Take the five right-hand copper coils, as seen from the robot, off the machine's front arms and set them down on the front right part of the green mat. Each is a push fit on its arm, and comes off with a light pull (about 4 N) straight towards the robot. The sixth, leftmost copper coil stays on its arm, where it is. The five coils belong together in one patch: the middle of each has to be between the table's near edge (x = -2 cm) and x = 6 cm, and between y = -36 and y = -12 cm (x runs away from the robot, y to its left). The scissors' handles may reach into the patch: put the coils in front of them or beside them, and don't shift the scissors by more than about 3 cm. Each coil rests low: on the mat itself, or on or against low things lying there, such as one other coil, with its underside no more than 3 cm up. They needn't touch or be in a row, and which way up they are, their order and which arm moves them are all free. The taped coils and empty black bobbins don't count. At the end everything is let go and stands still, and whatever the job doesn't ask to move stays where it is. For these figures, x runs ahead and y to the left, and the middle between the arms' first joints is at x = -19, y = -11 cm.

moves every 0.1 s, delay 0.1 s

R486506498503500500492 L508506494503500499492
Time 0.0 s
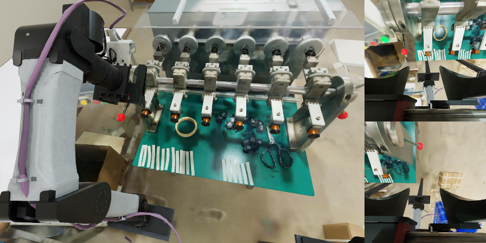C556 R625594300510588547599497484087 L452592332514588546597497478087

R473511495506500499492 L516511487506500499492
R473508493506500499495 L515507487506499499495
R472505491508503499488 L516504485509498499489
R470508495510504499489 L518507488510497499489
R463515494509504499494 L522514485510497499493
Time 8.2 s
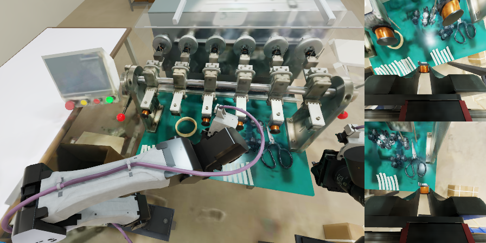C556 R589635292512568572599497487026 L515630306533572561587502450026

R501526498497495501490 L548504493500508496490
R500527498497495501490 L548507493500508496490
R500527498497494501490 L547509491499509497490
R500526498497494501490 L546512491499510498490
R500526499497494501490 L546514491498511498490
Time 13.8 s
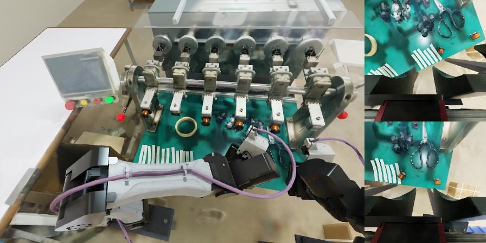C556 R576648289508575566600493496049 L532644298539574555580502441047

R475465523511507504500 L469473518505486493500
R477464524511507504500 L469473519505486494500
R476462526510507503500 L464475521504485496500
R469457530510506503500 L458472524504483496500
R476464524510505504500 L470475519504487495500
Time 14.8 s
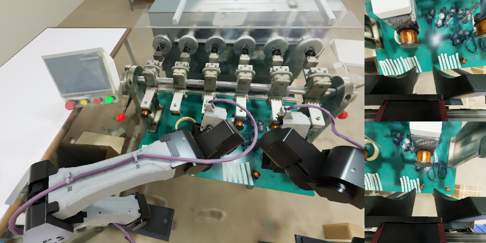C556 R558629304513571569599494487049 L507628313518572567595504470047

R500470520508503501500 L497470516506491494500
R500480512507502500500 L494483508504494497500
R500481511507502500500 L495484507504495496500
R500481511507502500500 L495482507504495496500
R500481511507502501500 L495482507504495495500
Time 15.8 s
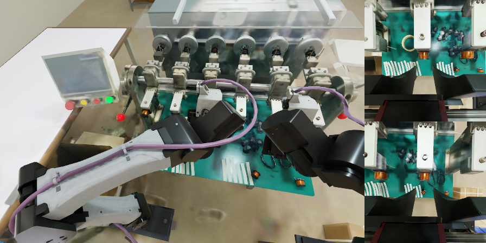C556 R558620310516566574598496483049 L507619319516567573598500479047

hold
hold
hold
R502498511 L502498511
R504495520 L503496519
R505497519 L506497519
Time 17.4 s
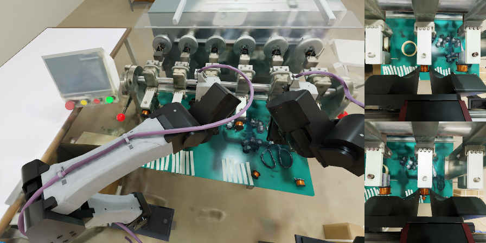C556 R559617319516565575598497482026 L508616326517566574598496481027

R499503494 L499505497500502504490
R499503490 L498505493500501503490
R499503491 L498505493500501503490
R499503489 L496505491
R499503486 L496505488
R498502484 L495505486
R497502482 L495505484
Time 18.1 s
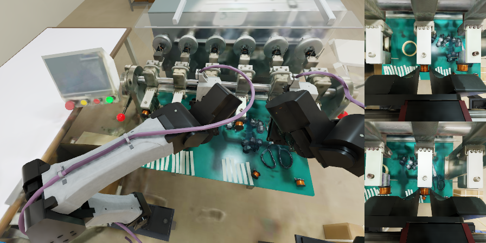C556 R559617318516565575598497482026 L508616326516566574598497480027

R497502481 L495505482
R498501486 L496504486
R501500489 L495502490
R503501491 L495502492500498497490
R503502491 L495502492500498497490
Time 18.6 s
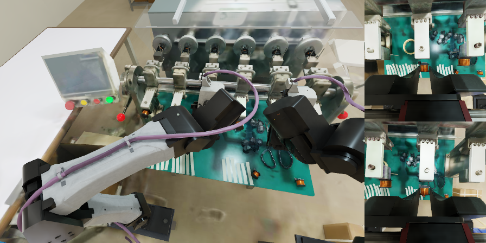C556 R558617315515566574599496484026 L508616323515566573598501478027

R503502492 L496502492499498497490
R503502492 L496502492499498497490
R503501494 L498501494500498497490
R502501497 L499501496
R501501498 L500501498
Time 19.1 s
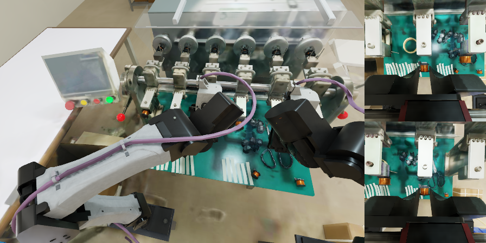C556 R559618313515566574599497483026 L507617321516566573598500479027

hold
hold
hold
hold
R503503487499498500490 L505503487499505501490
R505506475499496500490 L511506473499509501490
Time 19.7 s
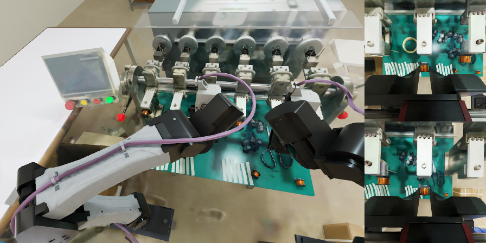C556 R559618312515566574598496483026 L507617321516566573598499479027

R512511471499495501490 L521511468498512501490
R516515475499495501490 L527514472498512501490
R519519479498494501490 L530517477498511501490
R511516486498494501490 L525516485498508501490
R511520489497493501490 L525521487498509502490
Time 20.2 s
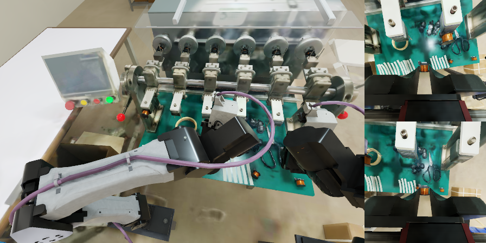C556 R566623301512566574599496488026 L516620309527567569593499463027

R513525492497493501490 L530524487498510502490
R518531489496492500490 L535529484497513503490
R511523492496492500490 L525526487496511504490
R508525493496492500490 L523529488496512504490
R507529496496491500490 L526531489497514503490
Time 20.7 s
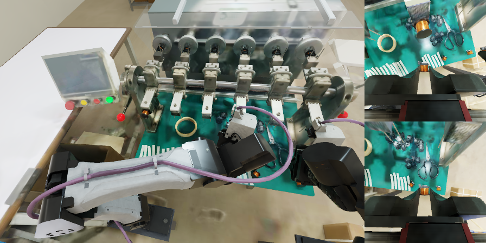C556 R572633296507567574600497493026 L527628305535568565589498454027

R511537493495491499490 L530538486497516505490
R507527495495492499490 L520534488497514507490
R504528496496491500490 L518536489497514506490
R502530499497491501490 L519537491497515504490
R505538496496490500490 L520545490497517505490
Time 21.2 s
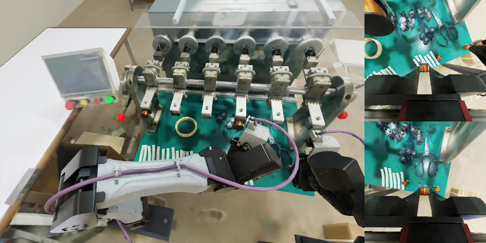C556 R577645295503568573600497499026 L536638302544568559582497442027

R503530496495491500490 L513539490497514507490
R500530497496491500490 L509541491497513506490
R497529499497492501490 L510539493498512504490
R499532497496492500490 L508541494498512504490
R500531496495493500490 L505540494497511506490
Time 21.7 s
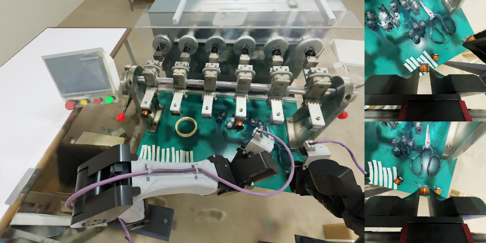C556 R579657294498569572600497505026 L542652300550569552574497432027

R499522498496494500490 L503529495498509505490
R498518498496495500490 L503524497498507503490
R497516500497496501490 L502521499499505502490
R498515499498497501490 L501522499498504503490
R498514499497497501490 L499521499498503504490
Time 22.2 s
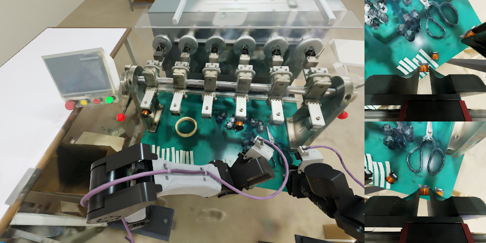C556 R580665293496571571600497508026 L543661299552571548569498428027

R498512499497497501490 L500519499498503503490
R497512500498497501490 L501517500499503502490
R498512499498497501490 L501517500499503502490
R498512499497497500490 L500518500499503503490
R498509499497497500514 L499515500499502503521
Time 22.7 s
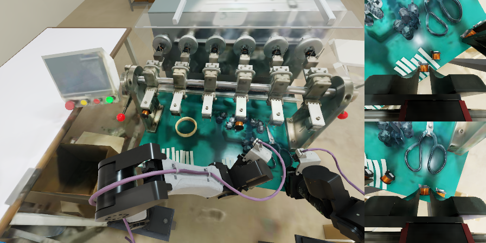C556 R580668293496571571600497509026 L543665299552571547569498428027

R497506499498498501513 L499512500499502502521
R498505499498498501510 L500509500499502502517
R498505499498498501500 L500509500499502502500
R498505499498498501500 L500509500499502502500
R498505499498498501500 L499509500499502502500
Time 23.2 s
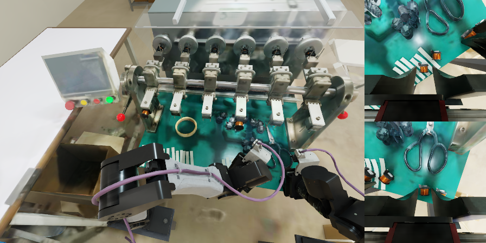C556 R580669293496571571600497509038 L543666299552571547569498428046

R498504498497498501500 L499507500499502502500
R499504497497498500500 L500504499
R499504498 L501502499
R500504498 L500502500
R500503498 L500502500
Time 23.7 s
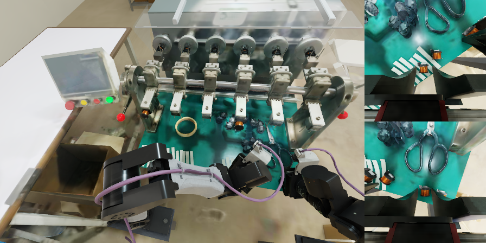C556 R579669294495571571600498509038 L543667299552572546568499426046

R500503498 L500502500
R500503498 L500502500
R500503498 L500502500
R500503498
R500503498
R500503498
R500496494 L497495498
R501488490 L494488495
R496464492 L492468494
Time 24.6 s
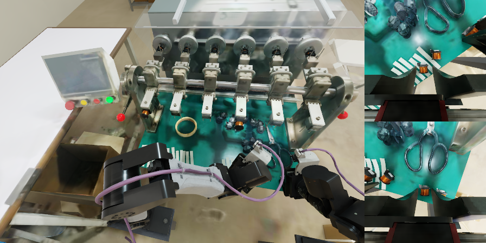C556 R581669291496573568599497510038 L543667298552572546567499426046

R490443499502500501500 L491448494
R473435514508502504512 L491442500501500495500
R464440523511506505512 L495439505502500488500
R464455519508509503507 L489445507503500489500
R477469514506510502500 L488461506503499492500
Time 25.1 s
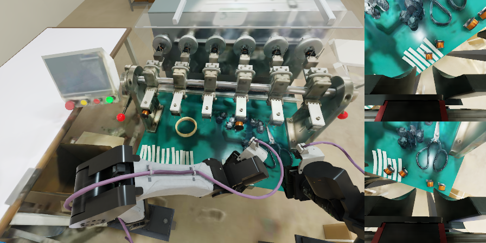C556 R573654289494574567599496513049 L534657297548576543567501426046

R475472516507510503500 L480473504502500495500
R470468518508510503500 L471480504
R462466519507510503500 L464478505
R472471516507509503500 L476477504502500496500
R471471518508510504500 L477478504503501496500
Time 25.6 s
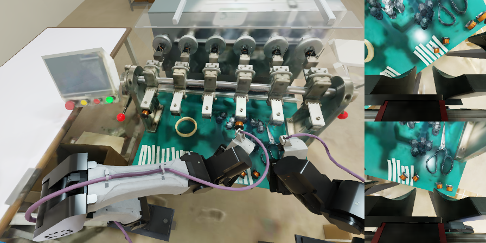C556 R562648293500574567600494507049 L524649299549575544568499426046

R468471518507510503500 L472481504502501497500
R460469521507509503500 L464481505
R469473518508508503500 L475482503502501497500
R470472519508508503500 L476482503502502497500
R469470520507508503500 L472483503502502498500
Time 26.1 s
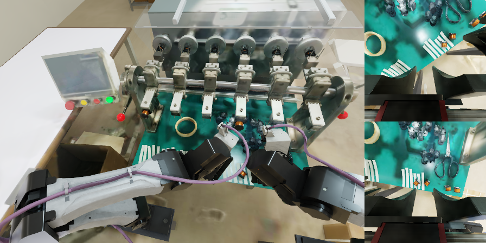C556 R550642298505572569600494499049 L513644301550575544568498427046

R462467524507508503500 L465481504502501498500
R471473518507507503500 L477482502503502497500
R474470520507507503500 L478481502503503497500
R477467522507507503500 L476482501502503498500
R475464526508507503500 L475478502502502497500
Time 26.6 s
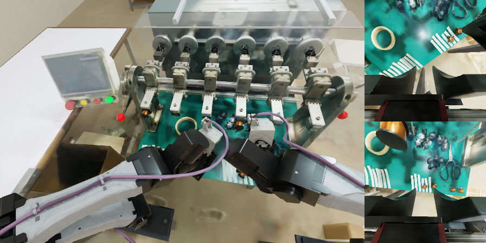C556 R540635304510571570599493493049 L501639303549575544569498427046

R479468523507507503500 L481476503503502496500
R487477517506505502500 L491479502504503496500
R492471521506506502500 L492468503505503495500
R495461527506507501500 L489456504505503495500
R495465525507506502500 L493457505506502494500
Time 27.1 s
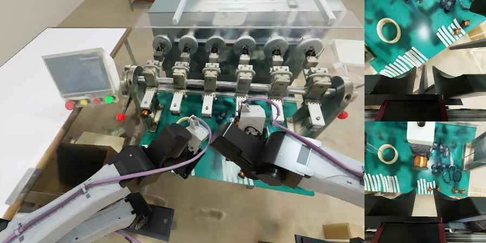C556 R533627310513570571599494488049 L492637303546578542569498428046

R498477518507505502500 L501465505507503493500
R501488509505503500500 L503478501505503495500
R500490507504503500500 L502482501504501496500
R500490507504503500500 L502482501505501495500
R500490507504503500500 L502481502505500495500
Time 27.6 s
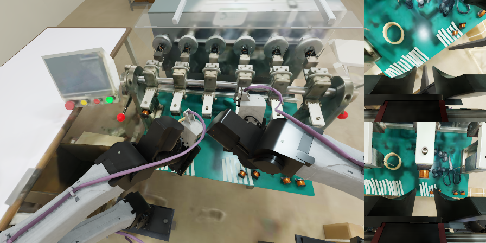C556 R532622314514568572599495485049 L491631304549576542568498426046

R500492506503502501500 L502484502504500496500
R501494503 L501489502503500497500
R501497502 L500497500
hold
hold
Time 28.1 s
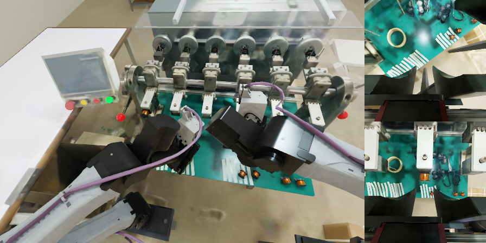C556 R532619315515566574599496483049 L491627304552572545567498426046

hold
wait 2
R502498511
R503496519
R503497519
R500500514
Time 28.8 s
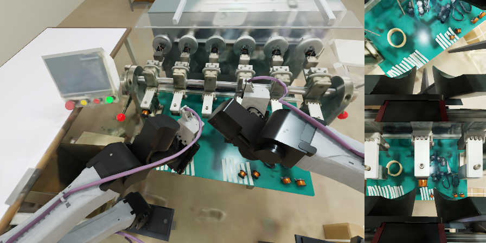C556 R535618321517565574598497480049 L491627304552572545567498426046

R497501511498496499500
R496502507498496500500
R495503504498496500500
R494503500498497500460
R494503499499497501460
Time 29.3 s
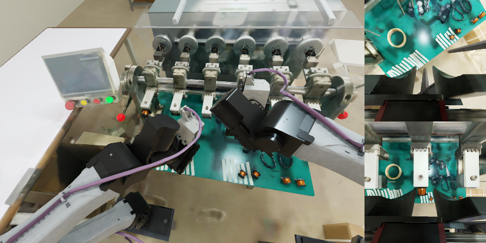C556 R535617324517565574598497481041 L491627304552572545567498426046

R497503499499497500476
R500503498499498498482
R500503498499498498482
R500503498499498498482
R500503494
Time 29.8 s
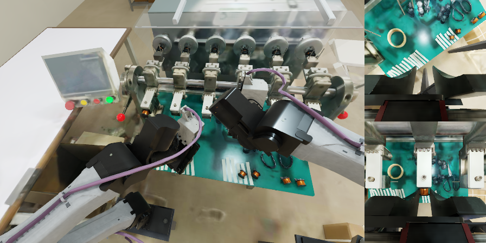C556 R534617324516565574598498481026 L491627304552572545567498426046

R499503490499498498490
R500503491
R500503488
R499503486
R499503483
R498503480
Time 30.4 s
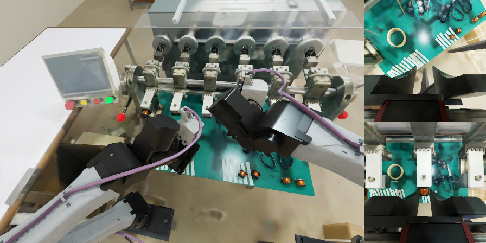C556 R534617324516564575598498480026 L491627304552572545567498426046

R497502479498498499490
R497502481498498500490
R498498489
R500497492
R500496492
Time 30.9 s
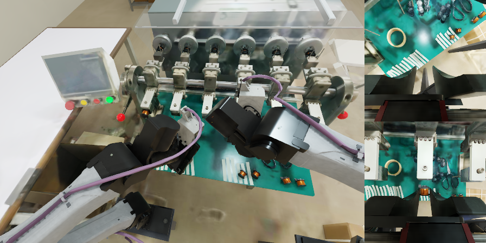C556 R533619320517566574598494483026 L491627304552572545567498426046

R500496492
R500496493
R500496496
R500498498
hold
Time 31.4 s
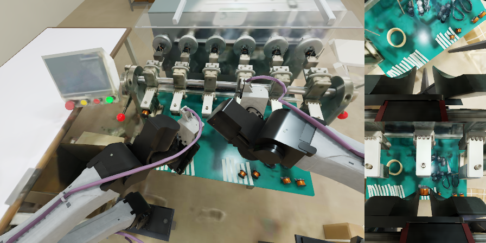C556 R533618318516565574598497482026 L491627304552572545567498426046

hold
hold
R505504486499496499490
R510507473498492499490
R517510470499490500490
R523510475499489501490
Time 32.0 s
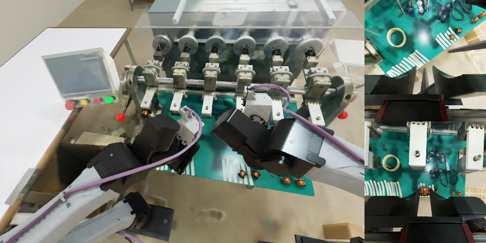C556 R536620312514566574599496486026 L491627304552572545567498426046

R529515478498488500490
R520513485497490498490
R521517489497490497490
R523522492497490498490
R531528489496489497490
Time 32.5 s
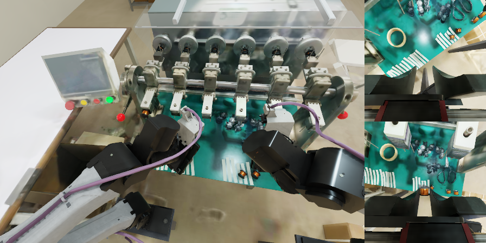C556 R545625303503567574600498498026 L491627304552572545567498426046

R521519493497490498490
R518522494497489498490
R518528495497488498490
R524535492496487497490
R516525494497489497490
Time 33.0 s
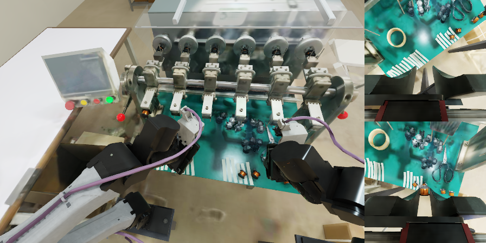C556 R556636299495568573600498508026 L491627304552572545567498426046

R512527495497489498490
R510532498498488499490
R515541496496487498490
R511531496496488497490
R506531496496489498490
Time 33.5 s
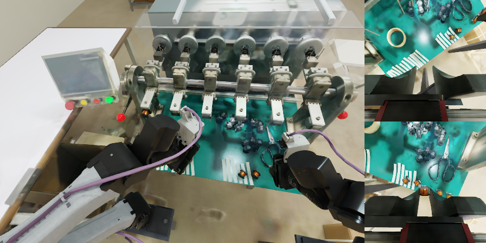C556 R563649296488570570598498519026 L491627304552572545567498426046

R502530499498490499490
R504534498498491499490
R504533498497492498490
R503526498496493498490
R502522498496495498490
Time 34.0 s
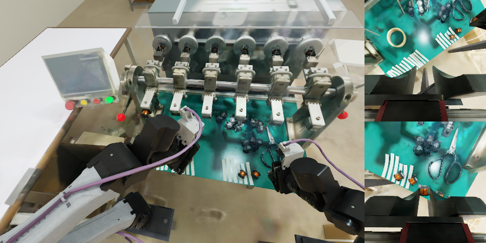C556 R565660295482570569596498527026 L491627304552572545567498426046

R500518500498496499490
R500517500498497499490
R502516500498498498490
R502515501498498498490
R502514501
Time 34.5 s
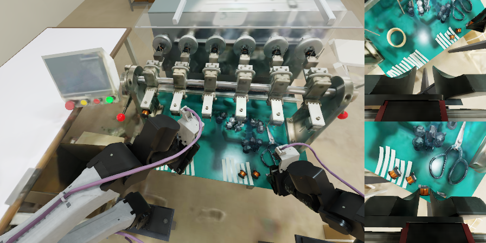C556 R565665295480571568595498530026 L491627304552572545567498426046

R502514501
R502514500
R501511501498499499514
R501508500498499499513
R501505501498499500511
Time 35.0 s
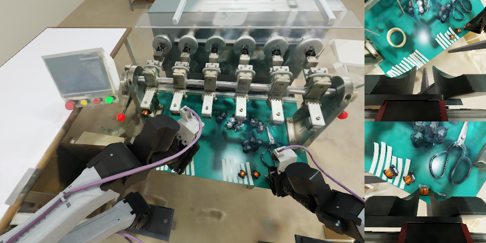C556 R565669295480571567595497530033 L491627304552572545567498426046

R501505501
R501505501
R500505501
R500505500
R500503500
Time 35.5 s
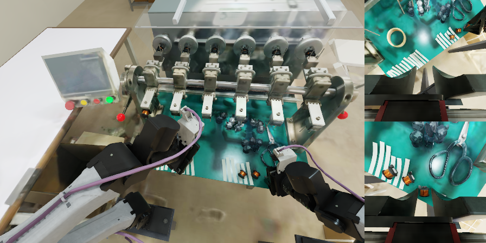C556 R565669295480572567595498530038 L491627304552572545567498426046

R501503499
R501502499
R501502499
R501502499
R501502499
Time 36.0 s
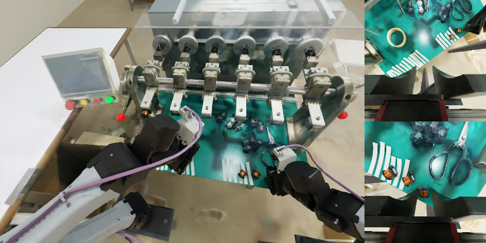C556 R565669295480571567595498531038 L491627304552572545567498426046

R501502499
R502495495
R503488492
R502467492
R498447497
R491427506506500504500
R486418510509500506500
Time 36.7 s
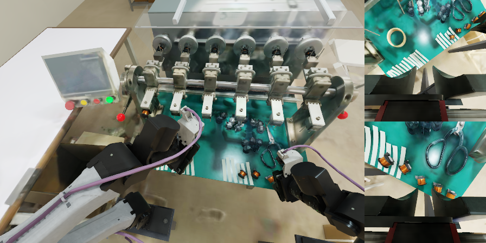C556 R570664289484578560595495532038 L491627304552572545567498426046

R486426506509501506522
R489435501507501505522
R492455502507502504512
R494469506507503504500
R497480505506503503500
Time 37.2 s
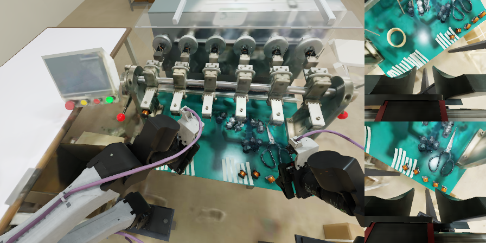C556 R567643288480576562594497534059 L491627304552572545567498426046

R498483505505503502500
R498482505505503502500
R498482505505502502500
R498485505504502503500
R499491503503501502500
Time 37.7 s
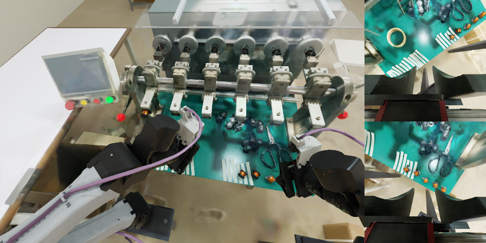C556 R566640289480573565595497532059 L491627304552572545567498426046

R500496501
hold
hold
hold
hold
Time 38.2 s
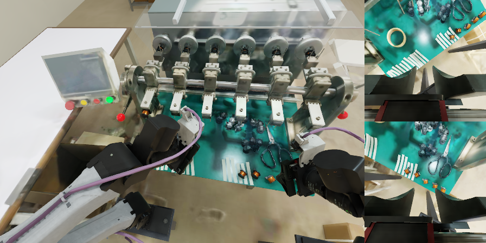C556 R566639290480572566595498531059 L491627304552572545567498426046

hold
hold
hold
hold
hold
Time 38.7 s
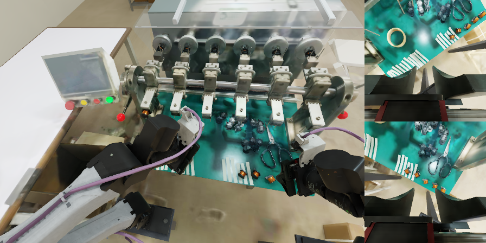C556 R566639290480572566595498531059 L491627304552572545567498426046

hold
hold
hold
hold
hold
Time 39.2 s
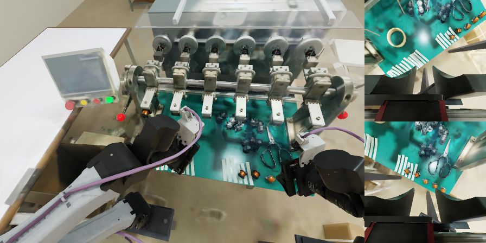C556 R566639290480572566595498531059 L491627304552572545567498426046

done
